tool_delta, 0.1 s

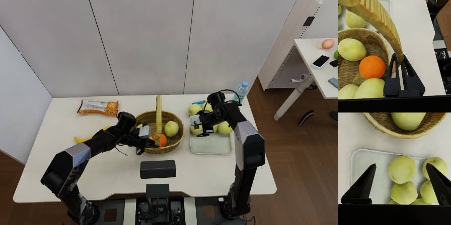R 148 827 492, -48 85 20, -13 -29 95, 93. L -46 789 370, 87 50 1, 1 0 -100, 8. Camera 941, 1 82 57, 100 -1 0

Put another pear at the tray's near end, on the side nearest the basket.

R565517530503485501504 L500500500500500500492
